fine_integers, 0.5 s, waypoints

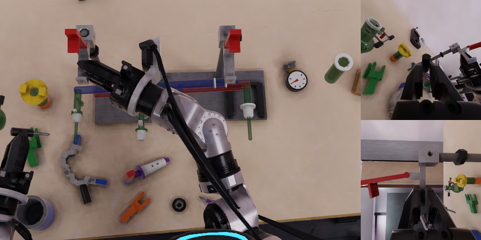R 384 158 223, 52 85 1, 0 1 -100, 9. L 298 279 146, 97 -20 -13, -2 -59 81, 12. Camera 82 29 927, 28 -2 -96, -6 -100 0
38352,15797,22290,-15209,4282,-4255,883,29773,27865,14612,18068,7015,14243,1217

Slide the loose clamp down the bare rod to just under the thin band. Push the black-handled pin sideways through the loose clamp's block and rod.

38285,15822,21112,-15292,4276,-4230,0,29781,27847,14634,18031,7040,14219,0
